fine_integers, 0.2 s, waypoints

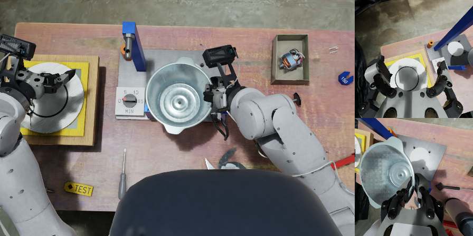R 422 -56 217, 46 39 -80, 33 -91 -26, 7. L 459 349 267, 78 -20 -59, -26 -97 -1, 121. Camera 188 23 1067, 17 0 -98, 3 -100 0
42187,-5560,21669,-26636,-3545,-7531,651,45928,34928,26749,26853,-3637,13602,12060

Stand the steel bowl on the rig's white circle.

44708,-6400,20629,-27152,-1361,-8145,0,45928,34928,26749,26853,-3637,13602,12060
